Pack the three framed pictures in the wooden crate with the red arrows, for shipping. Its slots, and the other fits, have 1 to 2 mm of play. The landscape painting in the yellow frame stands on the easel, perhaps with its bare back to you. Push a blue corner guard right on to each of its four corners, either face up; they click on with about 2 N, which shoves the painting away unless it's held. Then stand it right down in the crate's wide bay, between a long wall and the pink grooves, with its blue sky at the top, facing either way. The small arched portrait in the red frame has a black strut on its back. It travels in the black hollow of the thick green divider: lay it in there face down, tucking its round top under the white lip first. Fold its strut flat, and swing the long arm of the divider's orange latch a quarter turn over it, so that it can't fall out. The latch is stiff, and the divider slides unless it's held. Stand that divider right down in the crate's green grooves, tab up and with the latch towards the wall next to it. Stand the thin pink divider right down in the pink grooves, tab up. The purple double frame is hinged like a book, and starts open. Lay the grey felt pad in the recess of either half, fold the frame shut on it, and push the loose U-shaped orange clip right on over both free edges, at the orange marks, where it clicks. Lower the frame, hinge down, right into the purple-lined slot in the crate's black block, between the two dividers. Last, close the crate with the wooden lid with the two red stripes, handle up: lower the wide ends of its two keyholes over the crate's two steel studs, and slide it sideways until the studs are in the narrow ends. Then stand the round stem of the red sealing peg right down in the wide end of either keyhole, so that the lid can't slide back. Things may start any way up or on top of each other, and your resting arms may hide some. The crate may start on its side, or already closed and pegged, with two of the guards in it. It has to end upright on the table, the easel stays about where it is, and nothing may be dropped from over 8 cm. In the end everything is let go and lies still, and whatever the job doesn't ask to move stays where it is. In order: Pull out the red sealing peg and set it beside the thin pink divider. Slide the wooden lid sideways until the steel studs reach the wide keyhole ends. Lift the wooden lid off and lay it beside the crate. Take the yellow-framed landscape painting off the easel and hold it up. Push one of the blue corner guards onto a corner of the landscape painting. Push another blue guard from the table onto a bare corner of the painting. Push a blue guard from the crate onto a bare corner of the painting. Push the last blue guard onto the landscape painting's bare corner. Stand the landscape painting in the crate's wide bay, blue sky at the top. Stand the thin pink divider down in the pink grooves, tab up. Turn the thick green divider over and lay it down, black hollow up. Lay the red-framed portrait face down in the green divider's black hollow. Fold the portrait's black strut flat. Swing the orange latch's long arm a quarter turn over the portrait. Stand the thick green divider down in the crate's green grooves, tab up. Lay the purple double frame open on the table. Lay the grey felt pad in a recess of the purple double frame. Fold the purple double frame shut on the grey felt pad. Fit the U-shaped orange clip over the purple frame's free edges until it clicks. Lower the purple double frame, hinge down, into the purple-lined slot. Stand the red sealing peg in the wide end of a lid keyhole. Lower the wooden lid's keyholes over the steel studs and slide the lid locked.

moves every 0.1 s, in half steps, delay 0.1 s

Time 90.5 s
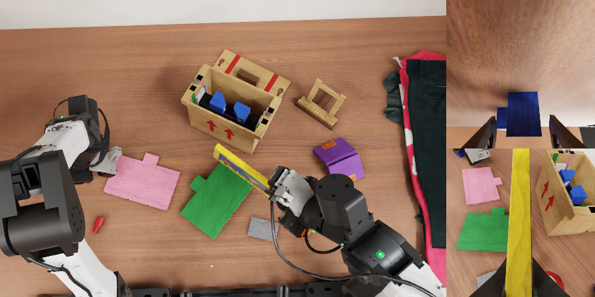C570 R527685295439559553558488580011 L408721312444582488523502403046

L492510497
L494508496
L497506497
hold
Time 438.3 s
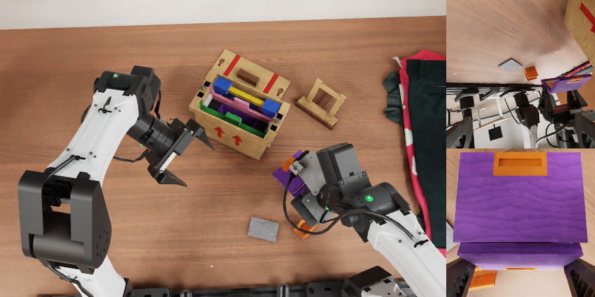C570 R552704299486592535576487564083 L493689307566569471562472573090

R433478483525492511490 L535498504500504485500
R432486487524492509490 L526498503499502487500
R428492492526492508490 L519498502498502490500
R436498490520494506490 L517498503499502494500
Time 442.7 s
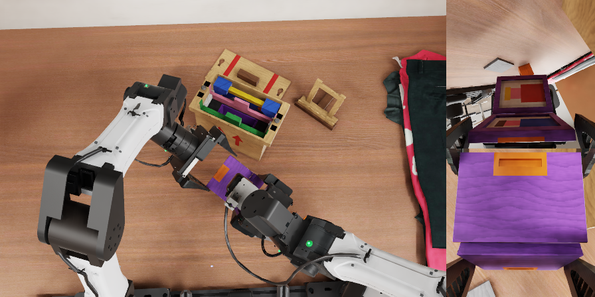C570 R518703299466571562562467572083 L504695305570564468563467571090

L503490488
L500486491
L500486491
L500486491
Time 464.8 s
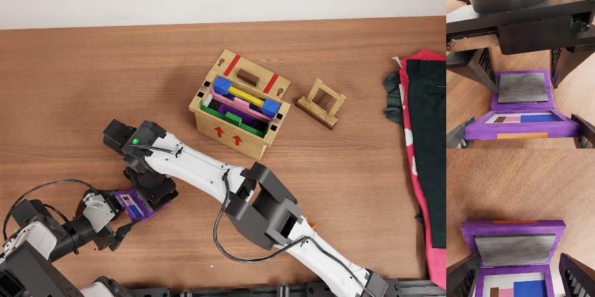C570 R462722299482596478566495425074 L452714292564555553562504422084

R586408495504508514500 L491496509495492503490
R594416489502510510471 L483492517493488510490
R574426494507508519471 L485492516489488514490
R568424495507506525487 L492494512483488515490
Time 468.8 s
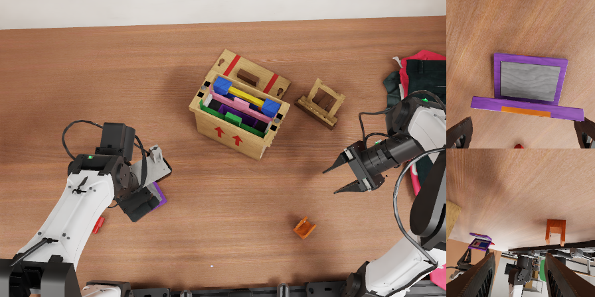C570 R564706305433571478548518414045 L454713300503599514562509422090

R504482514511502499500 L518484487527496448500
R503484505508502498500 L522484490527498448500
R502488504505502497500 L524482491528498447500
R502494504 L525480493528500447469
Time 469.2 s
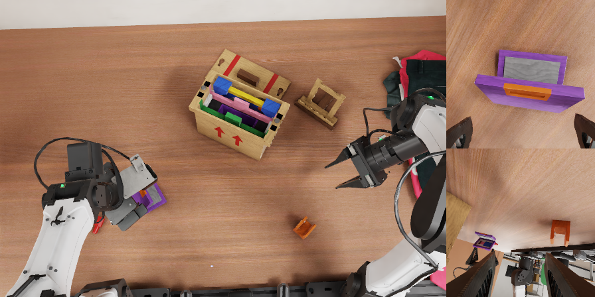C570 R564704307433572483547523414045 L451713298521593530564510424090

L525478493528500447469
L542492500517502455486
L557504509506502464500
L565510516497498470500
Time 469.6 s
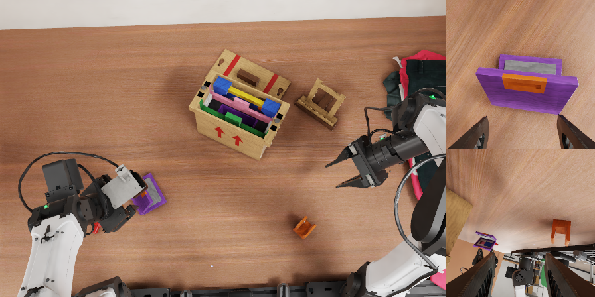C570 R564703307433573483547523415045 L451714298533586539563511423060

L566514518494494472500
L562514520492488473500
L559516519488486475500
L546524509487484477500
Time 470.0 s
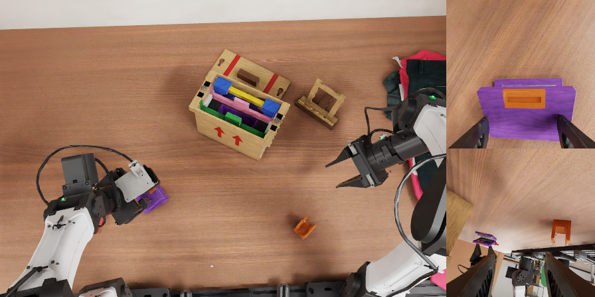C570 R564703307433573483546523414045 L458717303537584540559512420060

L536530501486482480500
L526528495486482480500
L525524493486484480500
L517514490487486482500
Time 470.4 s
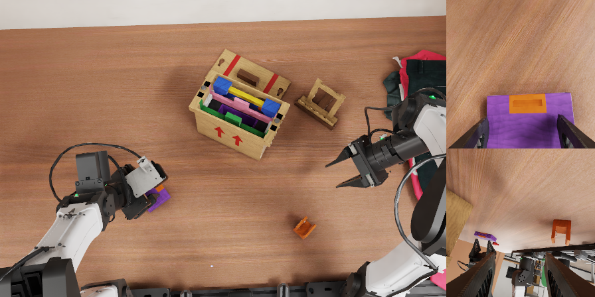C570 R564703307433573483546522414045 L461720306539582542561512421060

L510508484488486484500
L503498479490486483500
L502488475492486482500
L482484462501490473531
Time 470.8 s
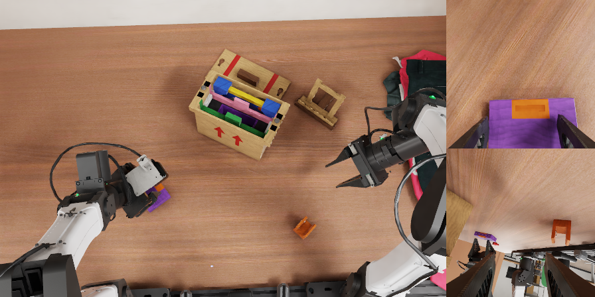C570 R564703307433573483546522414045 L461720307539581543562511422060

L471480461510492469531
L480478467514498467515
L496480469515502466500
L503480472515502466500
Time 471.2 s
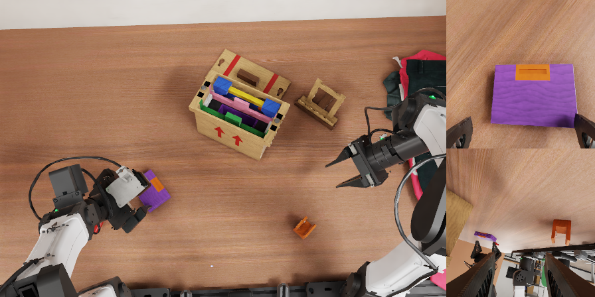C570 R564703307433573483546522414045 L453719301542578547566510425090

L506480475515502466500
L509478482514502467500
L513480485512500468500
L517480490508498470500
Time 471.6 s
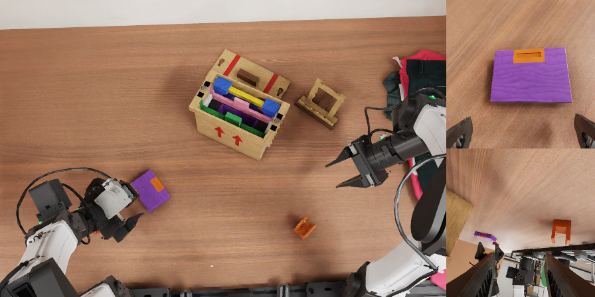C570 R564703307433573483546522414045 L449719297547572551565511425090

L523484494504498471500
L527492496498498472500
L529496495493496470500
L527494496494494472500
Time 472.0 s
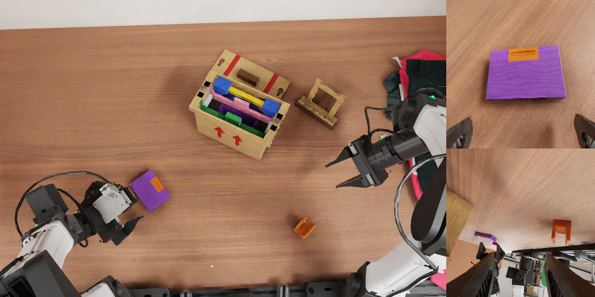C570 R564703307433573483546523414045 L450721296551570550563510423090

L522488501497492475500
L521484502498492477500
L521484502498492477500
L521484502498492477500
L521484502497492475500
L521484502497492475500
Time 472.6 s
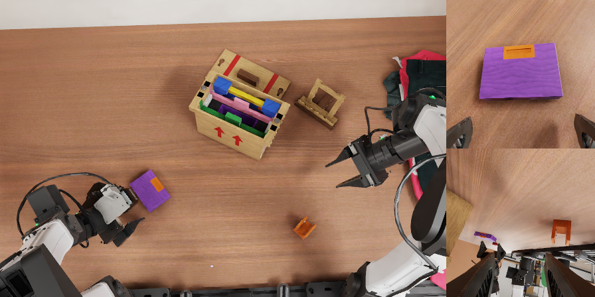C570 R564703307433573483546523414045 L451721295552569550563508423090

L519484502498492477500
L514488502498492481500
L511492499496494486500
L506496499497496493500
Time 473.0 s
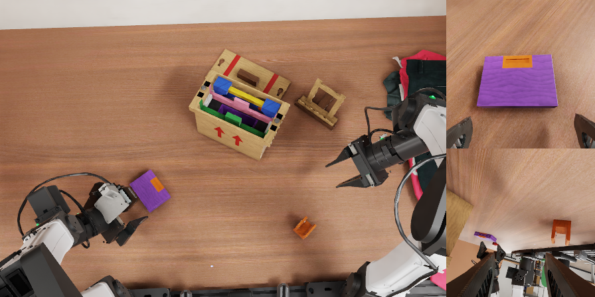C570 R564703307433573483546522414045 L453719296556565551565503424090

hold
hold
hold
hold
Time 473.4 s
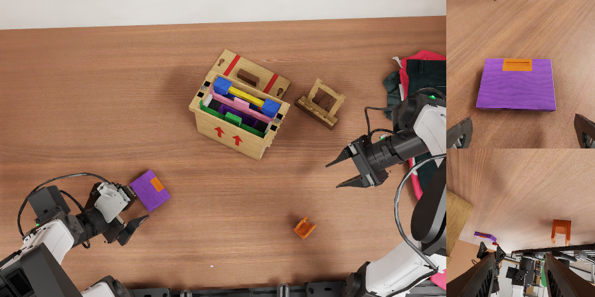C570 R564703307433573483546522414045 L453719296557564551567501425090

L490494511504502505500
L483486521508500507500
L487488528507504506500
L491488533506506504500
L493490538504508505500
L501494541504512505500
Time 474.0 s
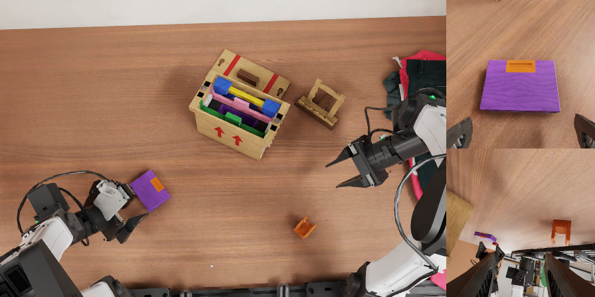C570 R564703307433573483546522414045 L453719297558564551566500425090

L510504531501508502500
L513514518498504501500
L510514508
L510516507
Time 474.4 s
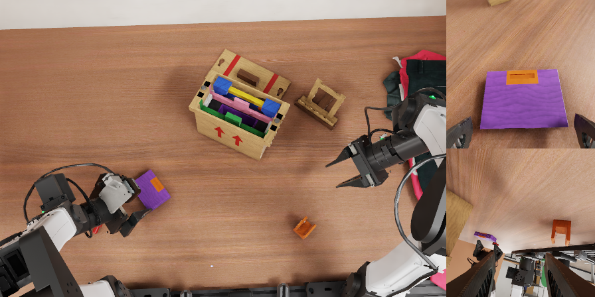C570 R564703307433573483546522414045 L455720301560564548562501422090

L510518507
L510520508
L510520507
L506516504
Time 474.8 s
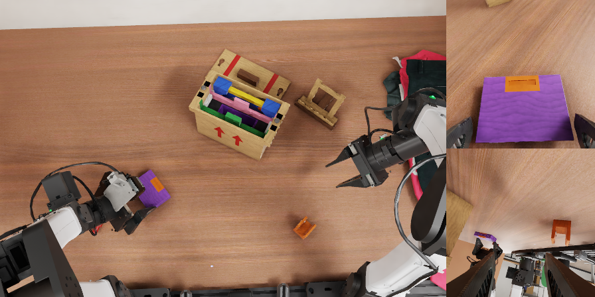C570 R564703307433573483546522414045 L457721302561563548562501421090

L504516505
L505516506
L504516505
L504516505
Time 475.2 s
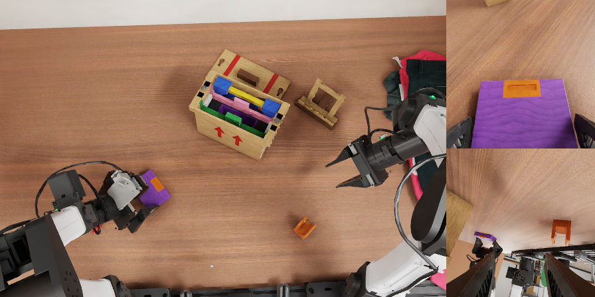C570 R564703307433573483546522414045 L459723303561563548562500421090

L503518507
L503516505
L501512502
L498508501
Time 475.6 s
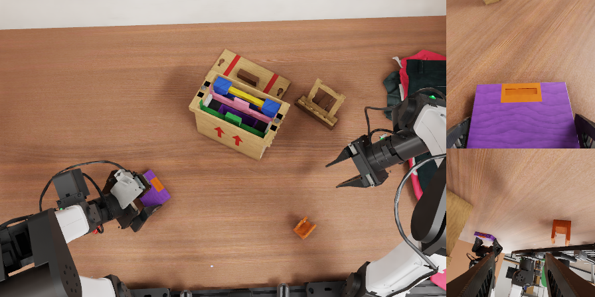C570 R564703307433573483546522414045 L460724304561563548562499422090

L496508502
L496508502
L496508502
L498506501
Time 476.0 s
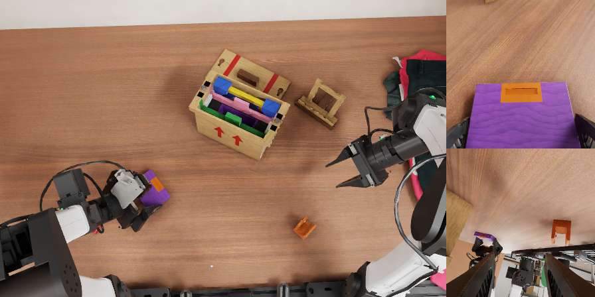C570 R564703307433573483546522414045 L460724304560564547562499422090

L498504501
hold
hold
L498502501500500500460
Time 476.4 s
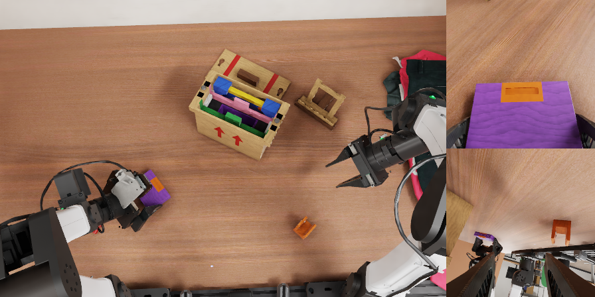C570 R564703307433573483546522414045 L460725304560565547562500422090

L498502501500500500460
L499502498500500500460
L499502498500500500460
L499502498500500500460
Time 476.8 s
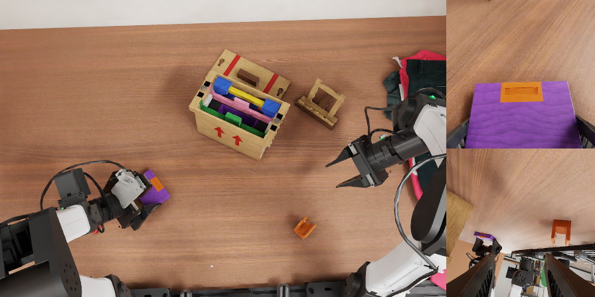C570 R564703307433573483546522414045 L460725304560564548562500422084

L492490512505500502490
L486476526511500506490
L489460525511500504490
L493444523511500504490
L516436510499492503490
L538432500492484502490
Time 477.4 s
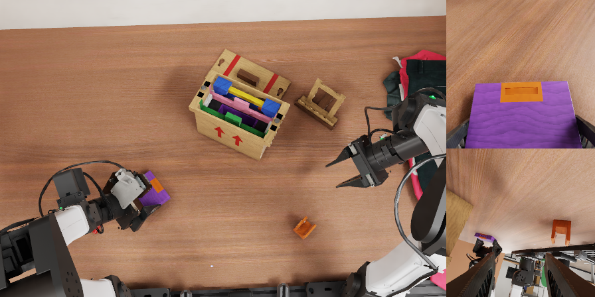C570 R564703307433573483546522414045 L460723303559566546563498422084

L530448504493484499490
L537466498480476496490
L549482491469468495490
L564466499467464495490
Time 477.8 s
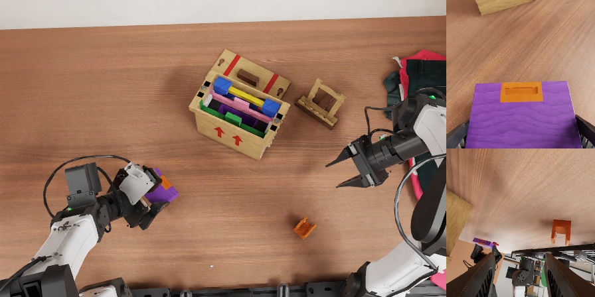C570 R564703307433573483546522414045 L467716302556570544566494425084

L561452513469456495490
L560454516467452495490
L560446525471448496490
L561448518470448496490
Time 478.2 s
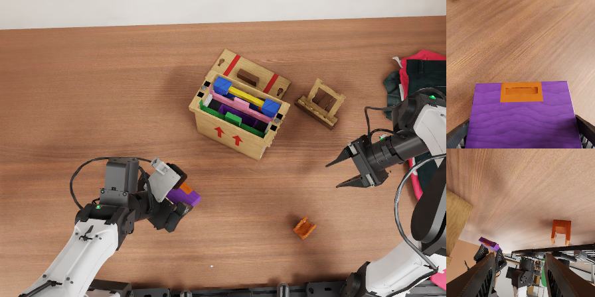C570 R564703307433573483546522414045 L480715298550580534575480437084

L564452514467448495490
L567452515469450495490
L569458512467450495490
L570458509467452495490
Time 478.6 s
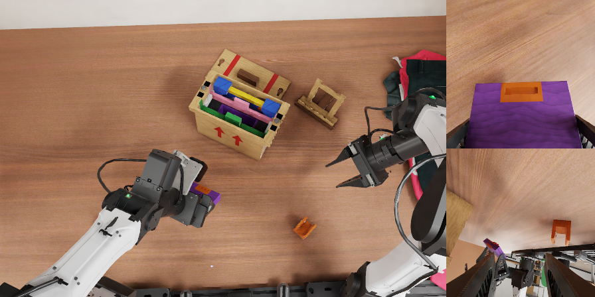C570 R564703307433573483546522414045 L491711295543587524585470458084

L576456511466452494490
L578456510466452494490
L580456507466454494490
L581458504466456494490
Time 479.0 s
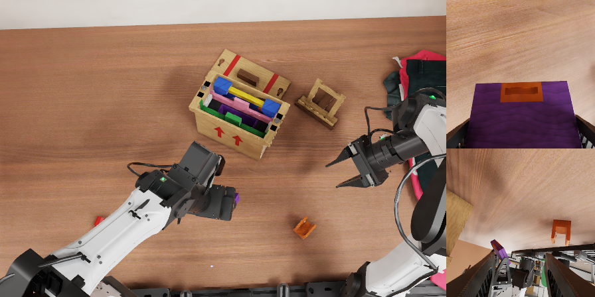C570 R564703307433573483546522414045 L502709292537592511592466482084

L583458503465456492490
L586458500465458492490
L590456494465460490490
L591456493462460489490
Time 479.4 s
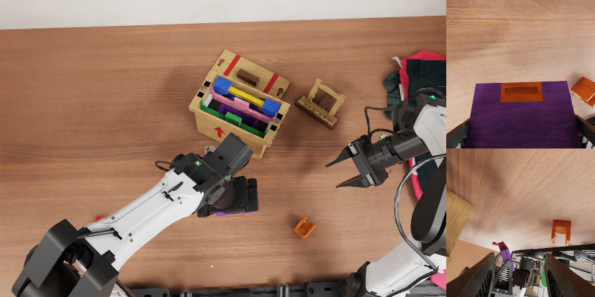C570 R564703307433573483546522414045 L513707291533594498594467507084

L591456491460460490490
L592456488460462490490
L593456486458462491490
L592456484458462491490
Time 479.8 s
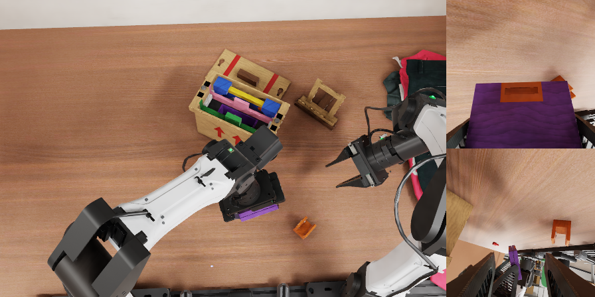C570 R564703307433573483546522414045 L525705288534593485591472531084

L592456484456462492490
L593446492463468486490
L596438502470472483490
L596432508475476479490
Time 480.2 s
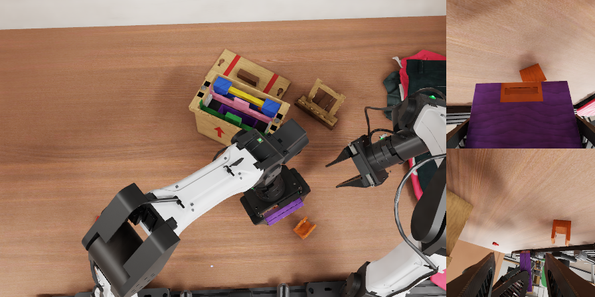C570 R564703307433573483546522414045 L538702287539588473584479551084

L576440507481482482490
L572454493473480488490
L571464482463476491490
L558470482470482492490
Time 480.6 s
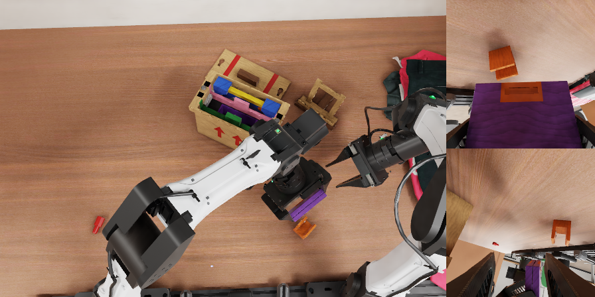C570 R564703307433573483546522414045 L551697288547582467576482563084

L533488480476486496490
L519496484483490497490
L511504486486492498490
L505514482486496502490
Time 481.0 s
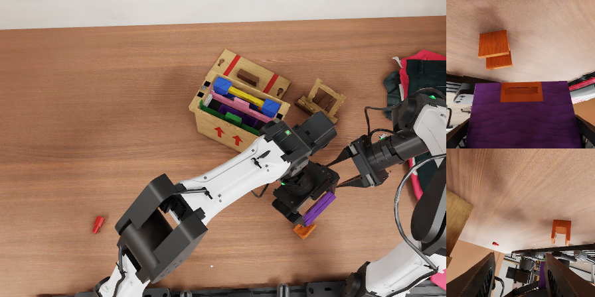C570 R564703307433573483546522414045 L553698286548579463572488569084

L500518480486498502490
L501514482487498501490
L501508484489498501490
L504506485491498500490
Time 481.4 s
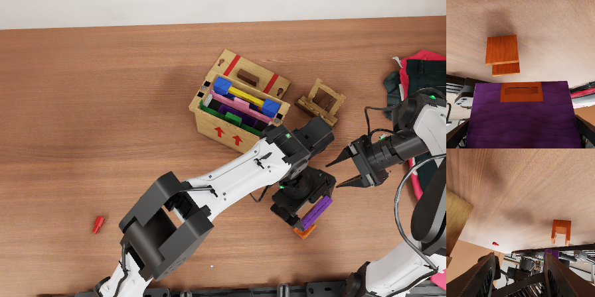C570 R564703307433573483546522414045 L553702284546579460571494570084

L504506485491498500490
L503508483491498500490
L505504487493500499490
L506498489494500496490
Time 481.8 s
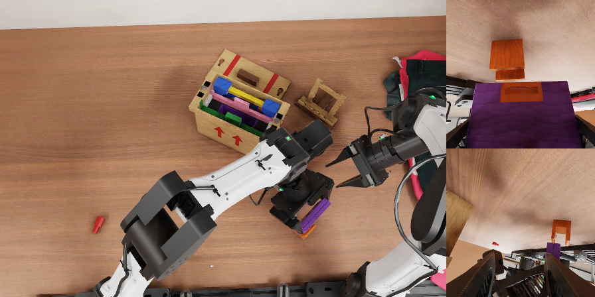C570 R564703307433573483546522414045 L552705283545579459570497571084

L507492490494500496490
L505490491494500496490
L505490491496500495490
L506490493
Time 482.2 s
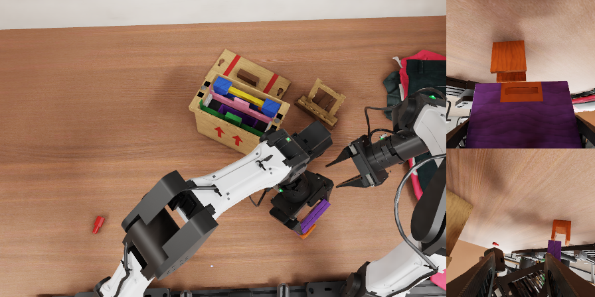C570 R564703307433573483546522414045 L552705283546579458570497571084

L506490493
L505490496
L503492497
L502494499
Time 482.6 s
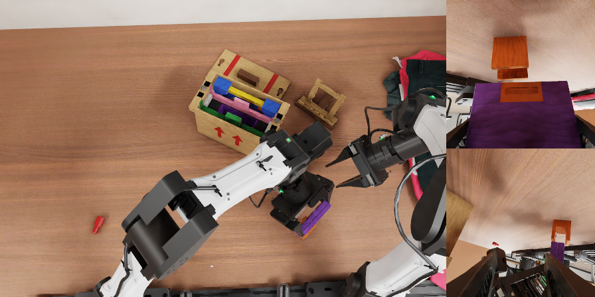C570 R564703307433573483546522414045 L553705282546577457570498571084

L501494502
L500494500
L500494500
L500496500
L500494500
L501494502
L501494502
L501494502
L501494502
L497500499501500502490
L496506495499500503490
L495508494
L492510493497500503490
L492510493497500503490
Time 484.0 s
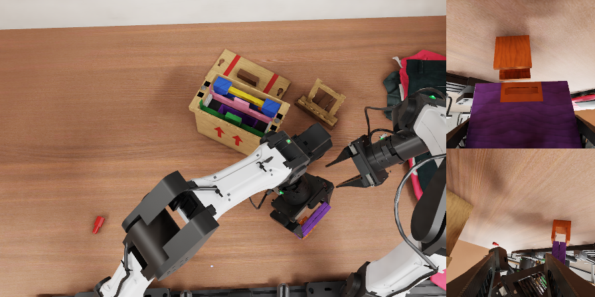C570 R564703307433573483546522414045 L552706281546577456570499571084

L495510494497502503490
L495512494
L495510494
L496510495
L496510495
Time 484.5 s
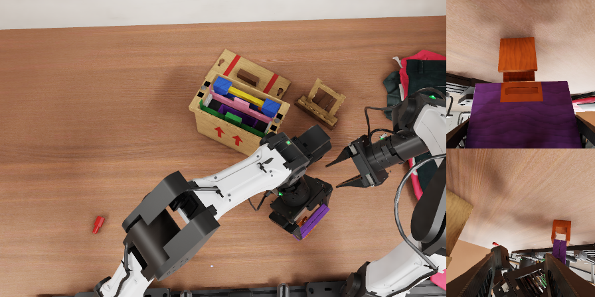C570 R564703307433573483546522414045 L552706281545577455570500571084

L497508497
L497508497
L497508497
L497508497
L497508497
L497506499
L499504498
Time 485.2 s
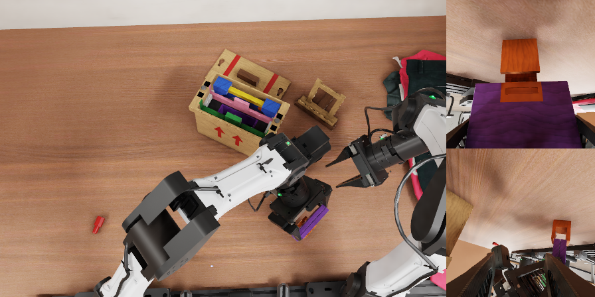C570 R564703307433573483546523414045 L551707280545577455571500571084

L500504500
L500504500
L500504500
hold
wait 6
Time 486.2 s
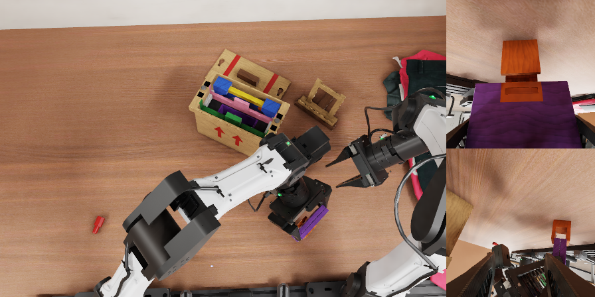C570 R564703307433573483546523414045 L551707280544577455571501571084

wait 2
L500510500
L500520500502500499490
L499522498
L499518498502500499490
L497516499
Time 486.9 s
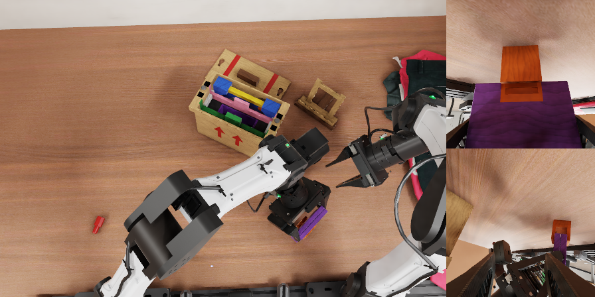C570 R564703307434573483546523414045 L551709280545577455571500571084

L497518499
L496520500
L496522500503500503490
L493528499
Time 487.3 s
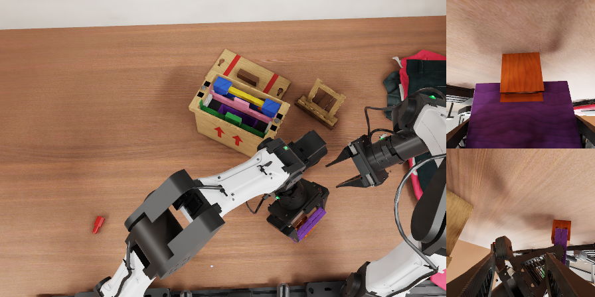C570 R564703307434573483546523414045 L551712280545577455571500571084

L494530501
L491530500503498505490
L489530501502498508490
L489528501502498508490
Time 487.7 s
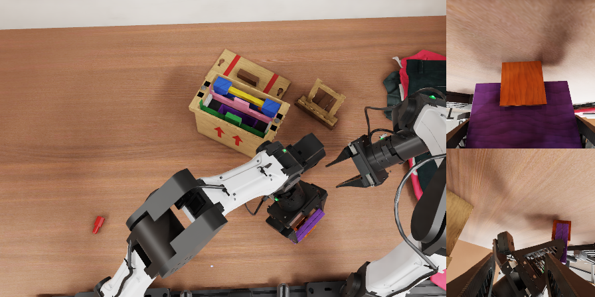C570 R564703307434573483546523414045 L551714280545577455571499571084

L490524502503498507490
L490526502502498508490
L489528501502498508490
L490526502502498508490
L490526502502498508490
L492522502503498507490
L495516503503500505490
L495516503
L495516503
L495516503
L495516503
L495516503
L495516503
L495514503
L495514503
L495514503
L495514503
L495514503
L495514503
L495514503
L495514503
L495514503
L499494518506496499490
L504472533511494495490
L505452531510496493490
L507432525511498490490
L497428526522502485490
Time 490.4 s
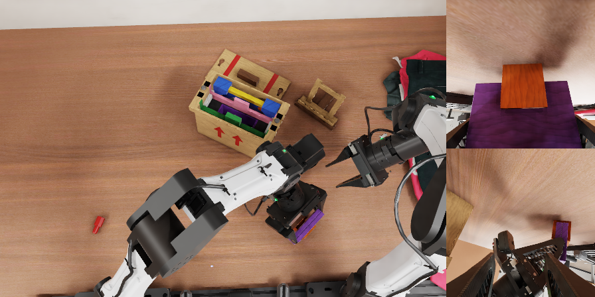C570 R564703307434573483546523414045 L551715280544578455571500571084

L488428526533506480490
L479426525544510475490
L478428528550514470490
L479434530550516470490
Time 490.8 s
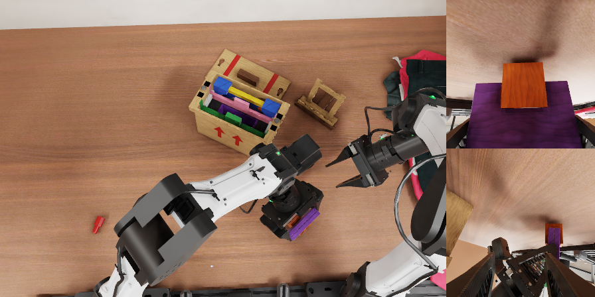C570 R564703307434573483546523414045 L548712281545581464574489567084

L479440530551516472490
L479442530551516472490
L478440528552516474490
L478440528552516474490
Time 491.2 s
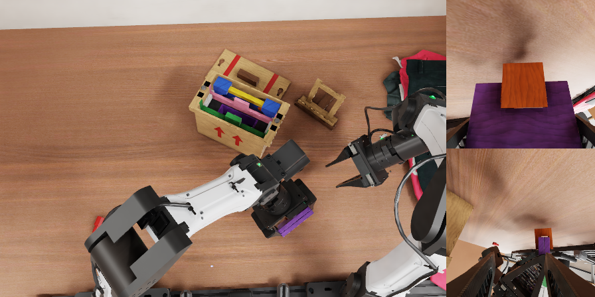C570 R564703307434573483546523414045 L544711283551583478577467555084

L479440530554516473490
L478440528554516473490
L475442527554518473490
L475442527552518474490
